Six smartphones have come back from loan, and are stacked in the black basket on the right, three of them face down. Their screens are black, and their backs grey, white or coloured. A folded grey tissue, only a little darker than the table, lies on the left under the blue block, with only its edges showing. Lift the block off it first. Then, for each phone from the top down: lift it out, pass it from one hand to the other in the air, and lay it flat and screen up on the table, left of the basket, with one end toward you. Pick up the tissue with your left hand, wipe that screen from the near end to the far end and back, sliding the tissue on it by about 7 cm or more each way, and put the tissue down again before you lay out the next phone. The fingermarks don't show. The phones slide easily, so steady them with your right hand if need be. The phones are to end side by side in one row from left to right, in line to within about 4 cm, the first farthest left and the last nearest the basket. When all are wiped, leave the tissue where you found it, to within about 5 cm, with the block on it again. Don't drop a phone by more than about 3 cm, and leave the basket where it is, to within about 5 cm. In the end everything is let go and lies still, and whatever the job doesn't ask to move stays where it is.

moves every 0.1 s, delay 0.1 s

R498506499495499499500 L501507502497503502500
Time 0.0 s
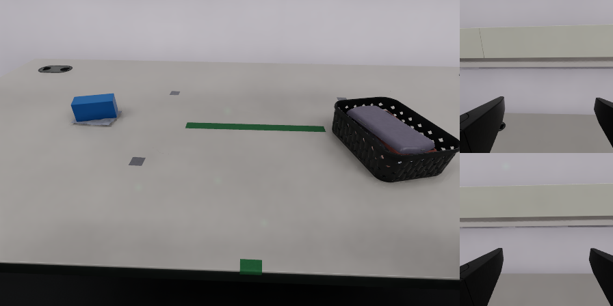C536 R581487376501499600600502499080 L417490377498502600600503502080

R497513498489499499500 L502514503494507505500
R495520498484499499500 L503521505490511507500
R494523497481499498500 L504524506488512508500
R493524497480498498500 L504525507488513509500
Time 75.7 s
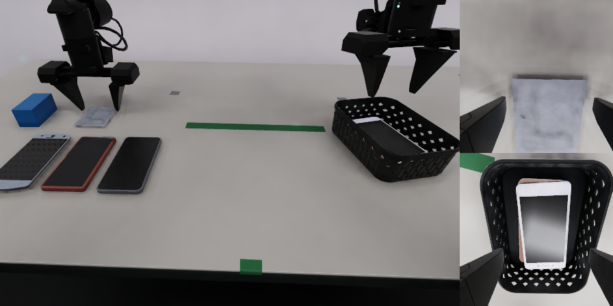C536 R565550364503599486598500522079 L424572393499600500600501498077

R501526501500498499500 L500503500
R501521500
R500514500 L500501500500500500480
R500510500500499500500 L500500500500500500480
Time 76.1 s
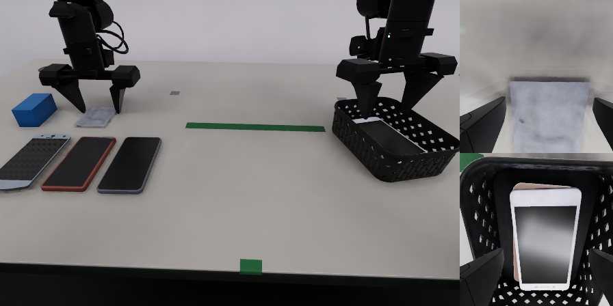C536 R565560364503599486597500524079 L424574394499600500600501497074

R500505501 L500500500500500500487
hold
L500494500
L500487499
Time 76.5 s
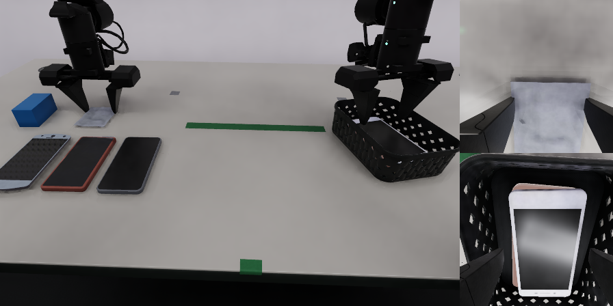C536 R565562364503599486597500525079 L424573394499600500600501497062

L504479493501500500506
L508475487
L513482480
L517489475501499500500
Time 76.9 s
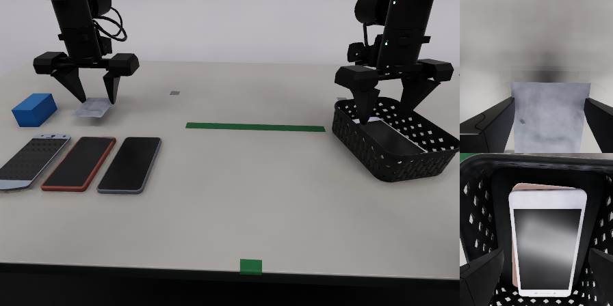C536 R565562364503599486597500525079 L426566390500600501600500497062

L518495472
L518496472502500500500
L518498472
L518499472502500500500
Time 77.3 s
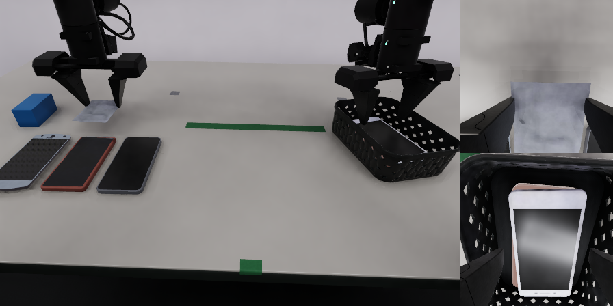C536 R565562364503599486597500525079 L433563379500600502600500497062

L519500472
L519500472502500500500
L518499472
L518499472502499500500
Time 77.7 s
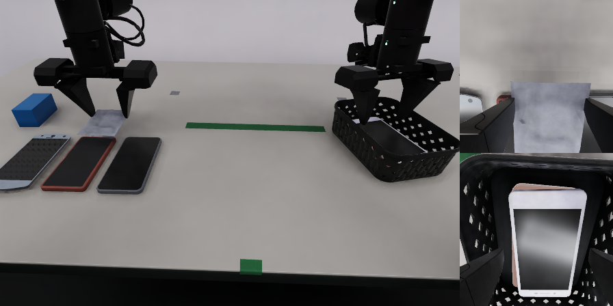C536 R565562364503599486597500525079 L441563368499600505600501497062

L518501472
L517501474502500499500
L511500484
L509501487
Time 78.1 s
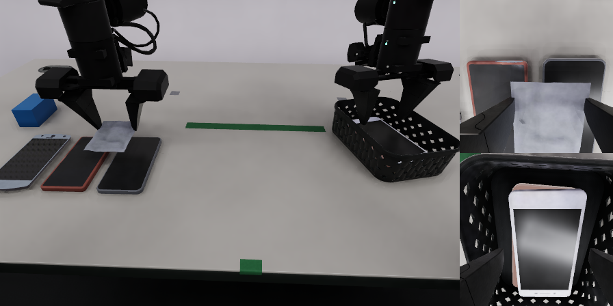C536 R565562364503599486597500525079 L448563357500600507600500497062

L509502486
L510502485
L507501488501499500500
L504500494
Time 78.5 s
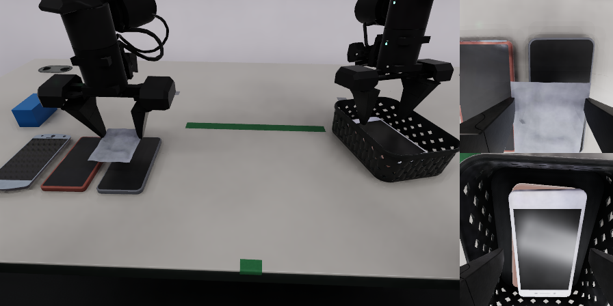C536 R565562364503599486597500525079 L451563352500600508600500497062

L503502496
L503503496
L503503495
L503503495
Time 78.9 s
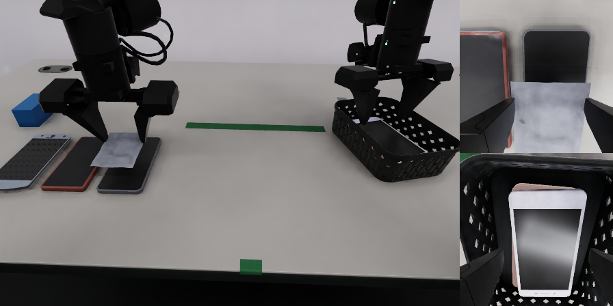C536 R565562364503599486597500525079 L452564350500600508600500498062

L503503496
L503503496
L503502497
L501501498
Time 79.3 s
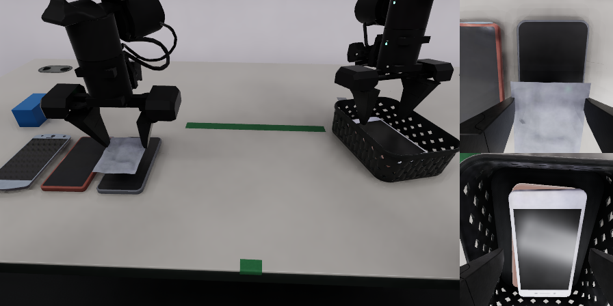C536 R565562364503599486597500525079 L454565348500600508600500498062

hold
hold
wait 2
L501502497
L502505493
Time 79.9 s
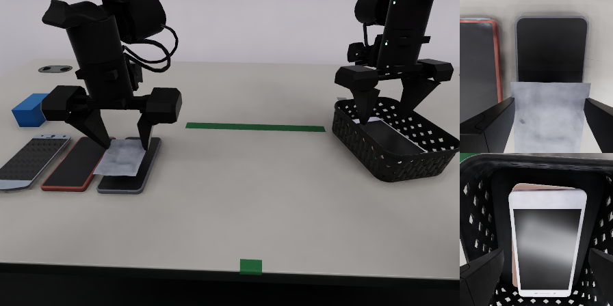C536 R565562364503599486597500525079 L454566348500600508600501498062

L502510493
L501512494
L500510498
L500507499
